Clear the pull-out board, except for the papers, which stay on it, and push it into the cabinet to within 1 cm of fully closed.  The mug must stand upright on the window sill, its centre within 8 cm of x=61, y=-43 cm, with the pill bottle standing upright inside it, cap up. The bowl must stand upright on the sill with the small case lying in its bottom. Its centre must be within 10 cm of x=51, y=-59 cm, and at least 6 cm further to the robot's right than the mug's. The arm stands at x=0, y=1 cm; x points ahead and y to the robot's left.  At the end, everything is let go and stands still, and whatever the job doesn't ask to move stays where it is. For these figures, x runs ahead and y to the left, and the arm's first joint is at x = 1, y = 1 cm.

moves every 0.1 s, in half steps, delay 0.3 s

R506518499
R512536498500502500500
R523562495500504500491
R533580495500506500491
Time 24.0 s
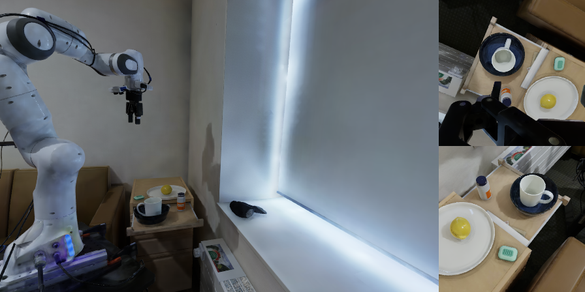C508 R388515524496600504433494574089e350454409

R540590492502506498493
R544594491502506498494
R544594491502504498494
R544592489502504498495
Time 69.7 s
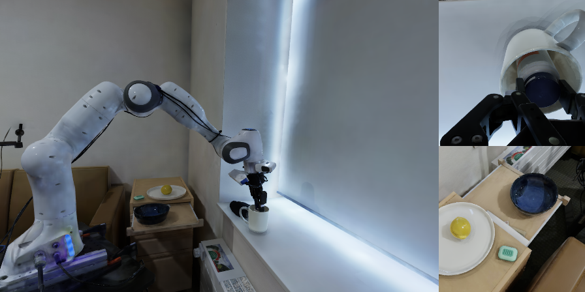C508 R542600472518598505477499597043e425488444

R488506498
R490504498500500502514
R490504498500500502511
R490502498500500502511
R492498499500500500505
R500474500
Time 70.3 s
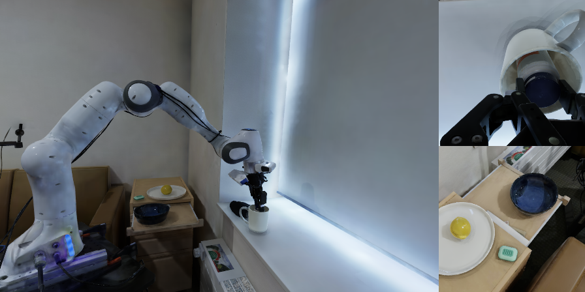C508 R542601472518598506477499597049e425488444

R500456500
R500432502
R496414501
R481412507
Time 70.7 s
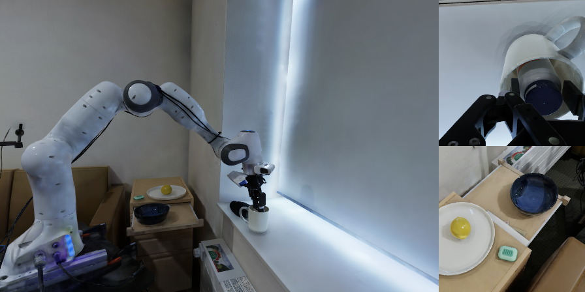C508 R541601472518598506477499597054e424487444

R464420511497498506500
R437444525495496507500
R415468538495494507500
R404484542493494507500
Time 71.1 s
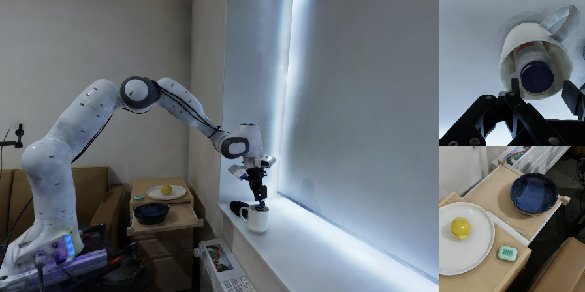C508 R542592474520598508477497597054e422484443

R398490543493494507500
R403490542491496503500
R407488538492496501500
R409488539492498501500
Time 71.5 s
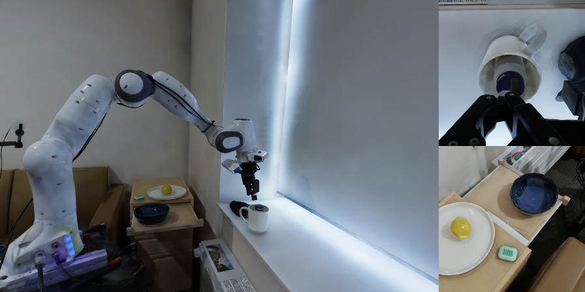C508 R531591481516598508472496596054e416479444

R409488539494498499500
R411488537494498499500
R411488537494498499500
R413488537494498499500
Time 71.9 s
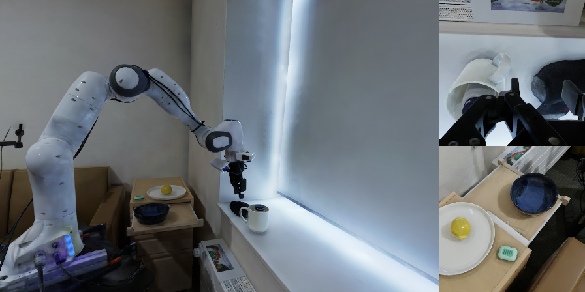C508 R517592489514599508468497595054e410474446

R415486540494498499500
R415486540494498499505
R417486540494498499505
R419488540
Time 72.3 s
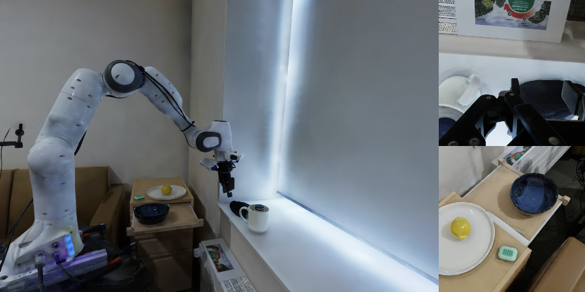C508 R504594497512599507464498593054e405471447

R419488540494498497500
R419488540494498497500
R421488540494498497500
R421488540496498497500
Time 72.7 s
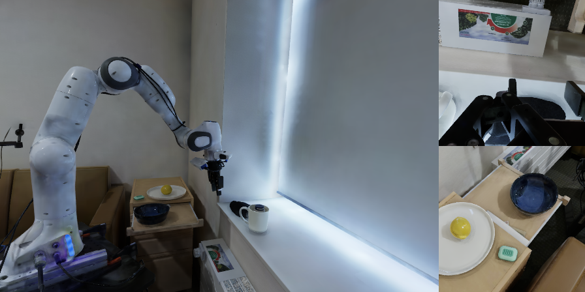C508 R492595505510599507461498592059e400468448

R423488541496498497500
R423490541496498497500
R425490541494498497500
R425490543494498497500
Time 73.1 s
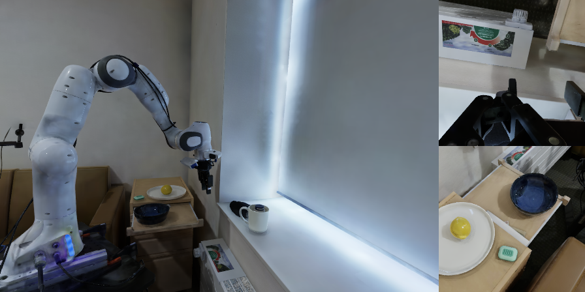C508 R479596512509599506457498590059e396466449

R425488543
R427488543496500497500
R427488543496498497500
R429490544
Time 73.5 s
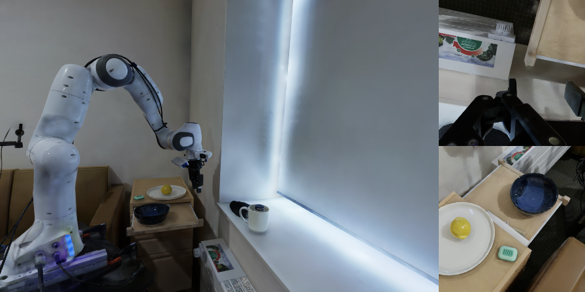C508 R466598520508600505453499588059e392465450

R429490544496498497500
R428490546
R430490546496498497500
R430490546496498497505
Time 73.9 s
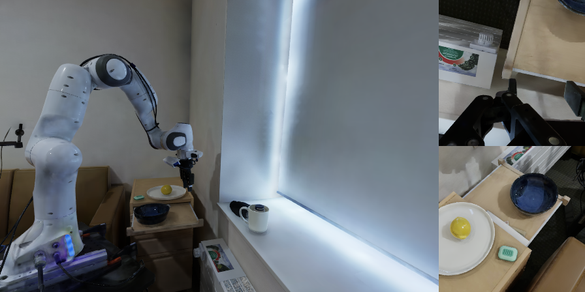C508 R453599528506600505450499587059e389465452

R430492546496498497505
R430494546494498497500
R430496546495498495500
R430496548494498497500
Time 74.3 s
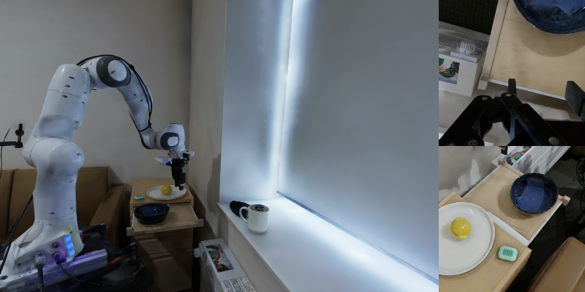C508 R441600536504600505446498584064e386465454

R432500548494500497500
R434502550494500497500
R435504553492498497500
R437504555492498497500
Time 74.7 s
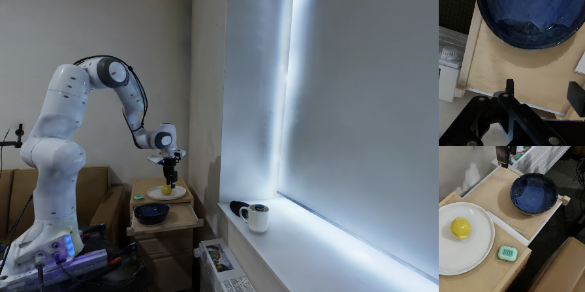C508 R426601544503600505443498582064e383465456

R438502559492498497500
R438502559492500497500
R438502559492500499500
R438504559492500499500
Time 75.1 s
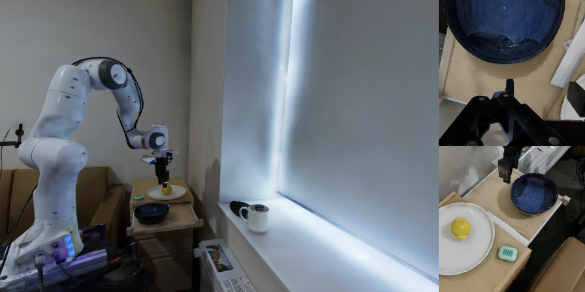C508 R415602550503600505440497580064e381466459

R438504559490498496500
R438504559490498496500
R436504561490498496504
R436504563492500497500
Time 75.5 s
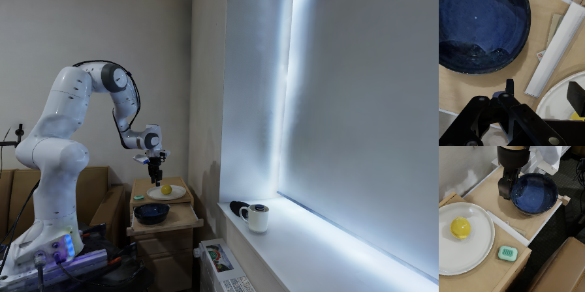C508 R403604557501600505437497577064e379468463

R438504561492500497500
R438506561490500496500
R438508561491498495500
R440510564491498495500
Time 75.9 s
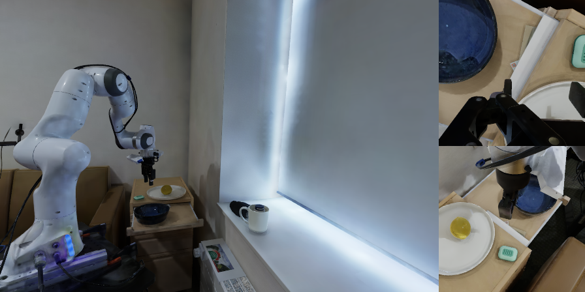C508 R390605565499600505434496575068e376471468

R446526559493500495500
R460538550493500495500
R473546542493502493500
R484544536493502493500
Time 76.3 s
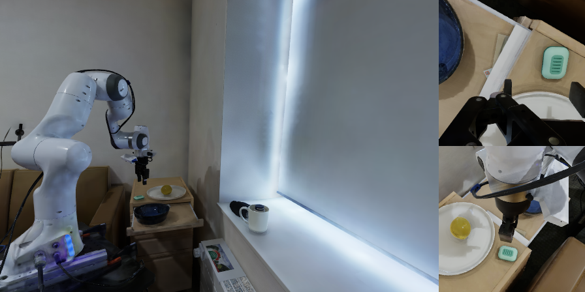C508 R378607573498600503431496572068e374475473

R495532532493504493500
R504526527495506493500
R509520524495506491500
R511518520497506491500
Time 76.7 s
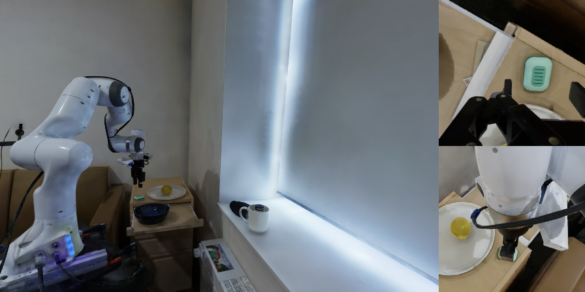C508 R371614576497600502429497571068e373480478

R511516518497506491500
R512516516497506491500
R513516518499506492500
R513518518499506492500
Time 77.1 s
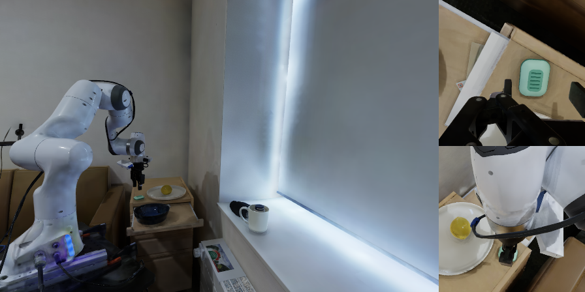C508 R371618577496600501429497571068e373483481

R513514520499506492500
R513508518500506490500
R515502521500506490500
R515498519500504490500
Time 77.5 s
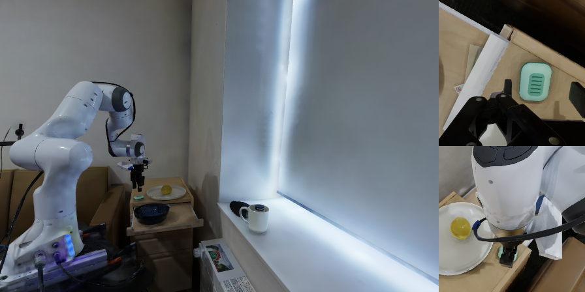C508 R370620577496600500430497571068e373484482

R515498519500504490500
R516498517500506490500
R516498517499506492500
R516498517499506492500
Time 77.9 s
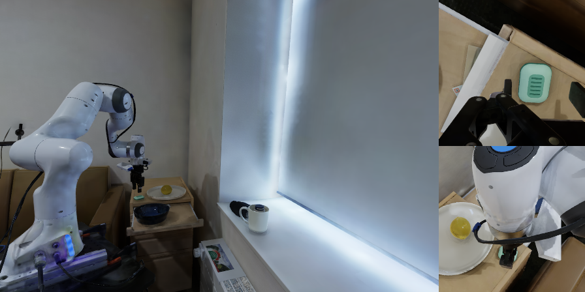C508 R370621577496600500429497571068e373485483

R518498517499506492500
R518498517499506492500
R516498515499506492500
R514498512499504492500
R511500506499502494500
R508500503497502493500
R508500501
R506498501
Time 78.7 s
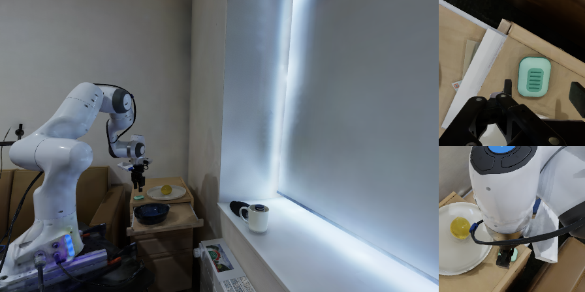C508 R371621579498600501430498572068e373486483

R506498501
R506498499
R508498499
R508498499
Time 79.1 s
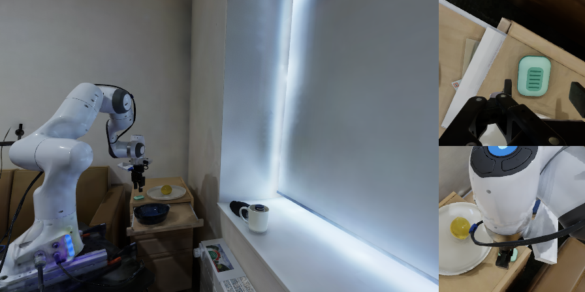C508 R371621579499600501431498572068e373486483

R508498499
R506498499
R506498499
R505498497
R503498496
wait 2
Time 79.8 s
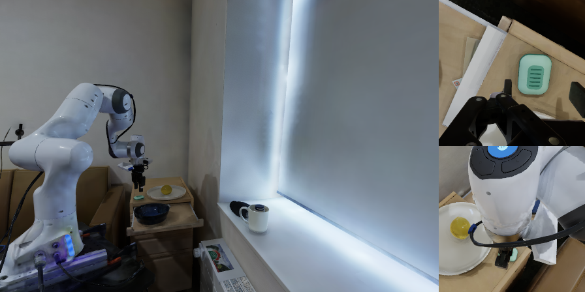C508 R372621579500600501431500572068e372486483

R503500496
hold
hold
hold
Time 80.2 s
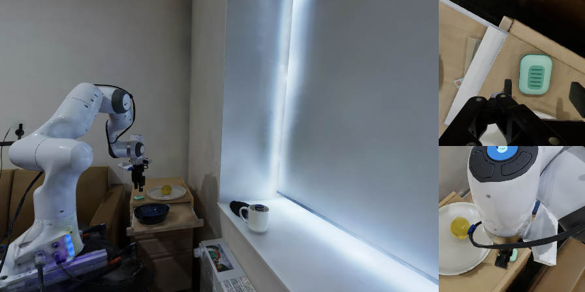C508 R372621579501600500431501572068e372486484

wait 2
R500518502
R499536504
R501558506
R500574510502502500500
R500572514
R499562518506502501500
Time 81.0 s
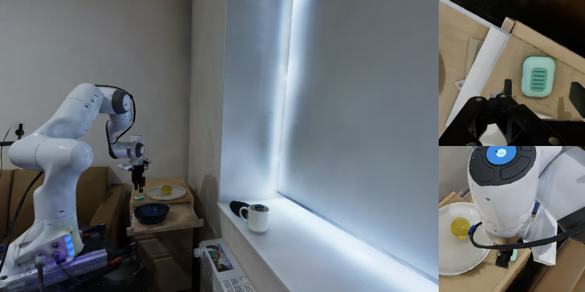C508 R372624578501600498431502572068e372488485

R499544518506500501500
R499530518506500501500
R500516516508500501460
R500508514508500501460
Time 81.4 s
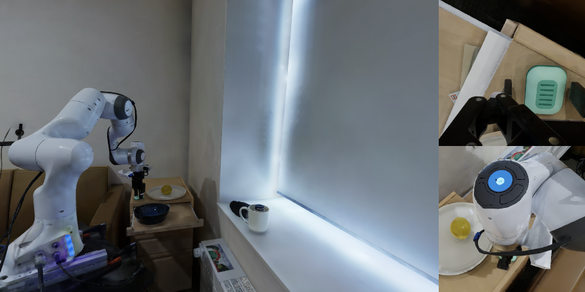C508 R372633578501600497432503573068e372493488

R500504512506500501460
R500502510506500501460
R501504506506500501460
R501504506504500501460
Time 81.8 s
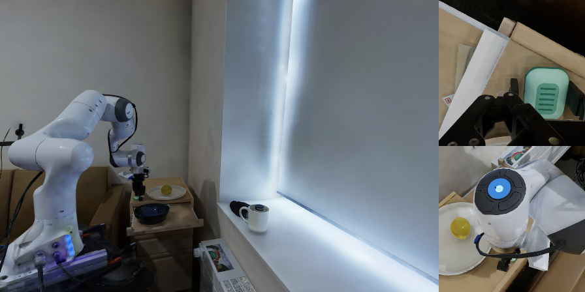C508 R372635579501600498432502573047e373495489

R501504506504500501460
R501504506504500501460
R501504506
R501504506
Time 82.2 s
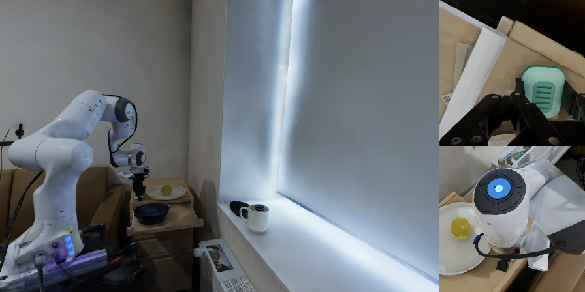C508 R372635579501600498432502573045e373495489

R501504506
R501504504
R499486504
R500466500
R498436500
R498408498
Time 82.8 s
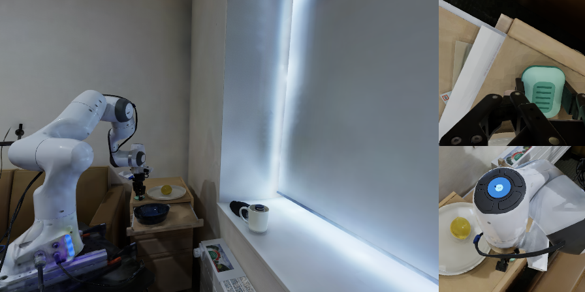C508 R373635580501600499432501573045e373495489

R497406491
R495414481
R492440472
R489464468495500503490
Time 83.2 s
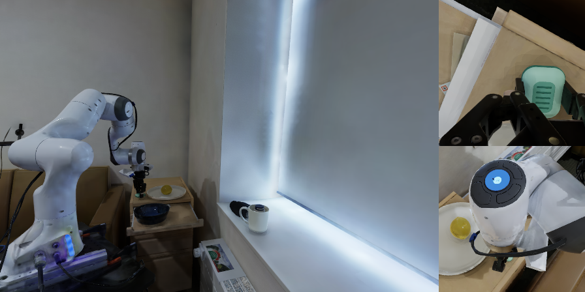C508 R373628583502600502432500573045e372493488

R489478468495500505490
R488484470493500505490
R488484474495500505490
R490482476495500505490
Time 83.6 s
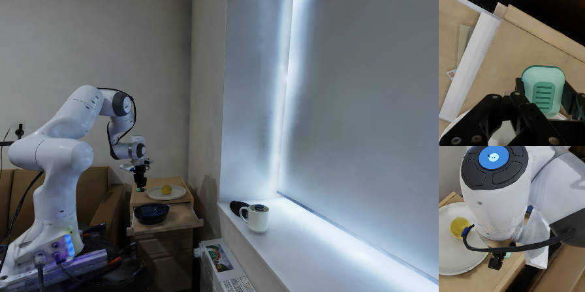C508 R374623583502600502432500573045e372489486

R490482476495500505490
R490482476495500505490
R490482476495500505490
R490482476495500505490
R489482478495500505490
R493484483
R498488490
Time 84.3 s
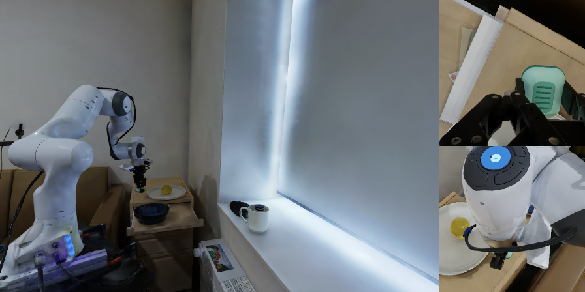C508 R373623582502600501432500573045e372488485

R499494494
R499498496
hold
hold
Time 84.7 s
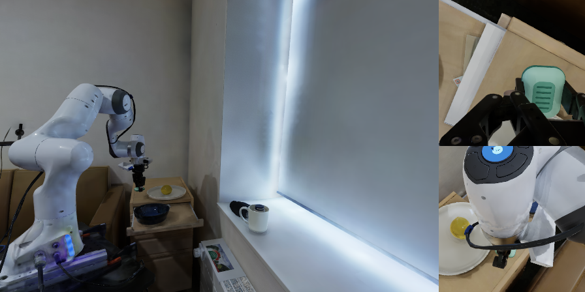C508 R373620580501600500432501574045e372487484

hold
hold
hold
hold
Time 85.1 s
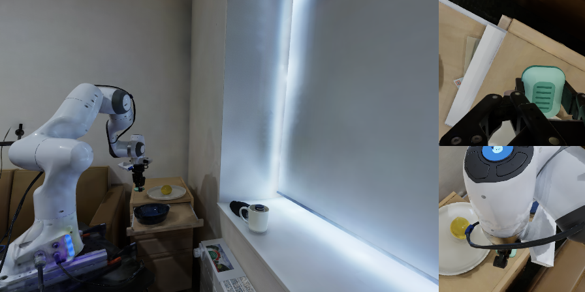C508 R372621580500600500432500573045e372487484

hold
hold
hold
R511500483500502498490
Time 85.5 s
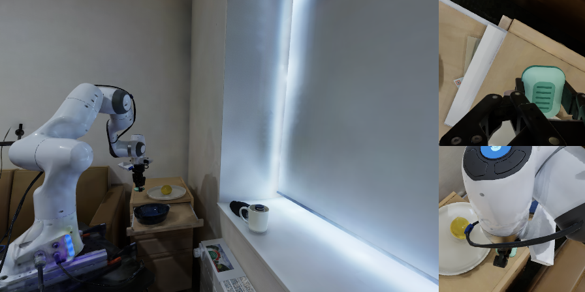C508 R372620580500600500432500573045e373486484

R521498469500504498490
R538496447500508498490
R551494431502512498490
R558492424504512499490
R561492420506514499490
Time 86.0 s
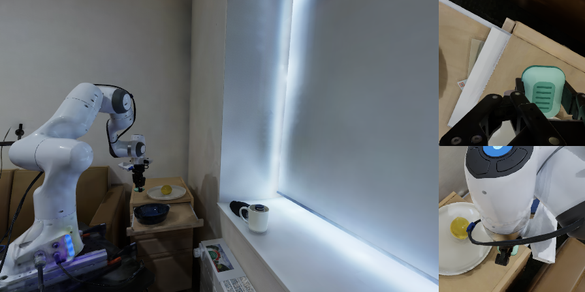C508 R374621576500600498432502574045e373485482

R559490418506512499490
R557490420507512497490
R557488420507512497490
R557488422507512497490
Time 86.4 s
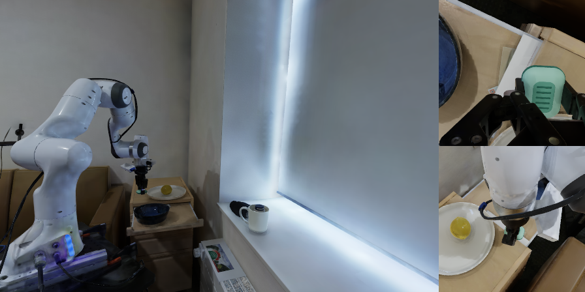C508 R382620565499600497437502578045e376479477

R555488421507512497490
R556488424509512497490
R556488424509512497490
R558486426509510497490
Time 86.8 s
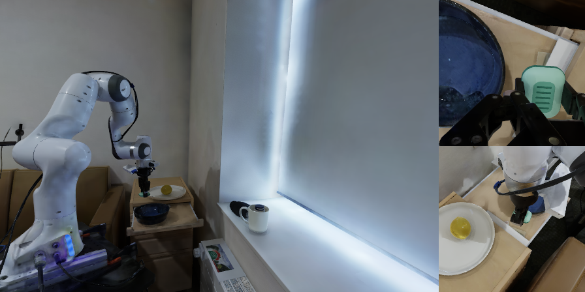C508 R391619552499600496442503582045e378473470

R558492426507512497490
R558498426507512497490
R557504430507514497490
R549530445509510497490
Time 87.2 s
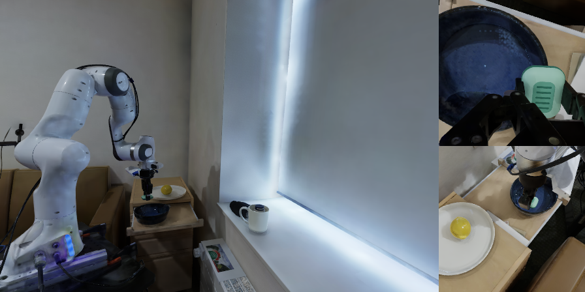C508 R399619539499600497447502585045e379469464

R541554460509506497490
R533570473507504497490
R522580491507502497490
R517580507507500497490
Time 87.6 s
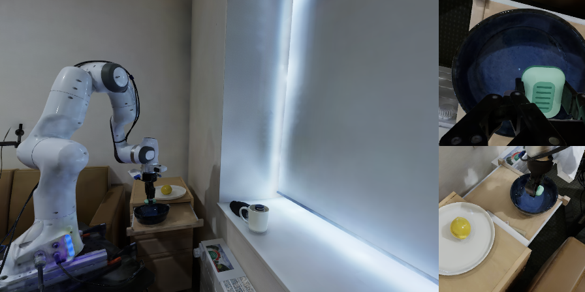C508 R406622528499600497452502588045e382468462

R514574516507500497490
R515558523
R516548525505500497490
R518540529505498497490
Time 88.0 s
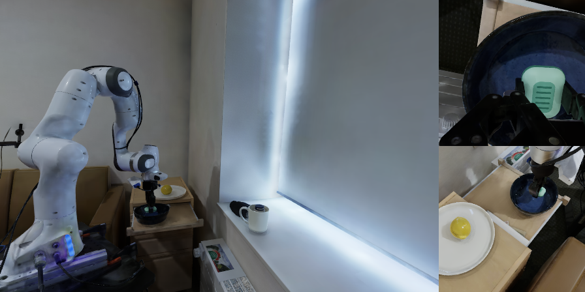C508 R406631523499600498453501588045e385471465

R518536529505498495490
R518534527505498495490
R518534525505498495490
R516534525505498495490
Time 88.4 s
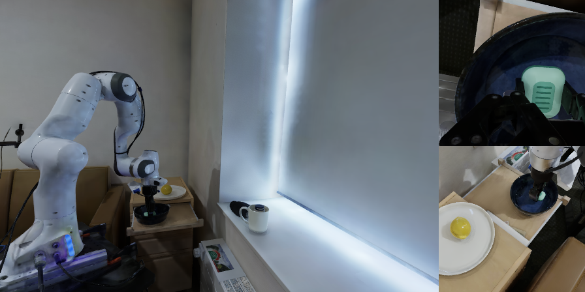C508 R406636523498600497453501588045e386475469

R516534525505498495490
R516530525505498495490
R516524525505498495490
R516518525505498495490
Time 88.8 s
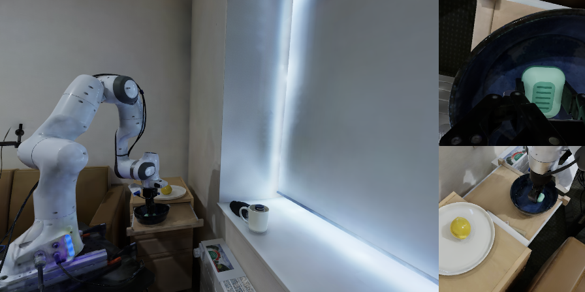C508 R406639523498600497454501589045e387477471

R516514525507498495490
R516512525507498495490
R515512523505498495490
R515514523505498495490
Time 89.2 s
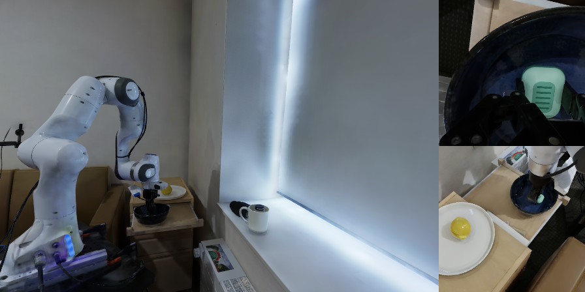C508 R406641524498600497454501589045e388478472

R515514521505498495490
R515514521505498495490
R515514523505498495490
R515512523505498495490
R515512523505498495490
R515512523505498495490
R515512523505498495490
R515512523505498495490
R513512518505498495490
R508512513
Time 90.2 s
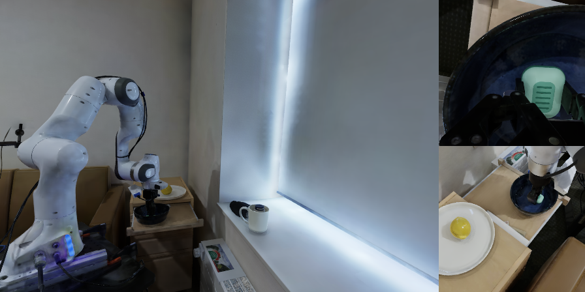C508 R407641524498600498454501589045e388479472

R503508507
R502504502
R502504502
R502504502
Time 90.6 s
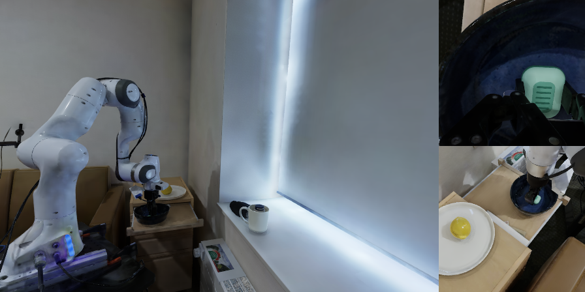C508 R408642526500600500453500588045e388480473

R502504502
R502504502
R502504502
R502504500
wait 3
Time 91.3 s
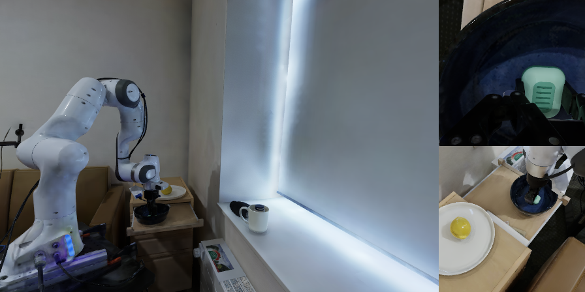C508 R408642527500600500452500588045e388480474

R500502500500502500526
R500502500500502500526
R500500500500502500526
R500498500498502500519
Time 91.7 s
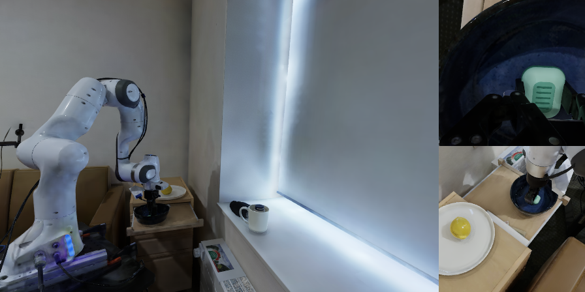C508 R408642527500600500452500588045e388480474

R500476500498502500510
R498454500
R496416497500502502500
R495380493502502502500
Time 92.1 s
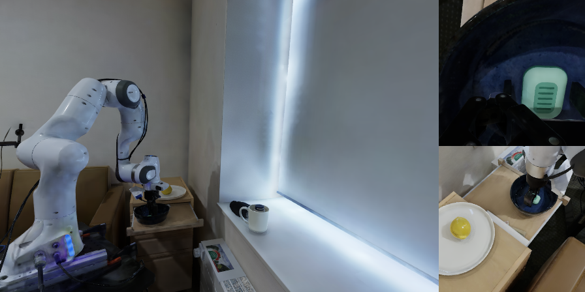C508 R409642527501600500452500588071e388480474

R493356481505502507490
R491344466510502512490
R502366438514500514485
R513390413514500514492
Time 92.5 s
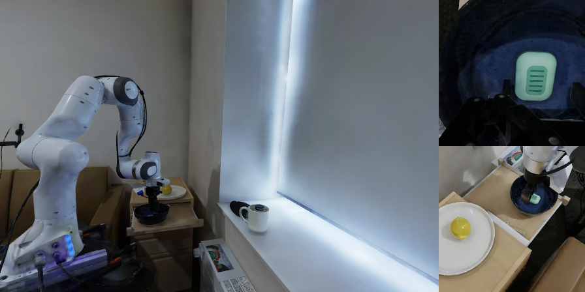C508 R410633531502600503453498588068e387475468

R523428390512498514485
R526454383512498512491
R525470389513496510494
R515478415509496505500
